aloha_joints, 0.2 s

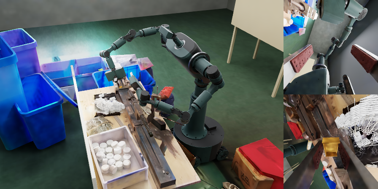R joints 36 94 131 22 -21 80 -46, 502 -111 194, -27 31 -91, 80 -45 -39, 26. L joints -8 77 -34 -70 -144 52 -36, 430 16 332, -11 -98 15, 52 7 85, 70. Camera 928 1533 1268, -29 -77 -56, -94 35 0
[-0.136, 1.349, -0.600, -1.218, -2.516, 0.903, -0.636, 0.81, 0.626, 1.644, 2.280, 0.387, -0.373, 1.393, -0.799, 0.30]

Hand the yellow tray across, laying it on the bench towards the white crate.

[-0.128, 1.348, -0.599, -1.217, -2.518, 0.908, -0.635, 0.80, 0.632, 1.581, 2.314, 0.482, -0.297, 1.375, -0.900, 0.17]
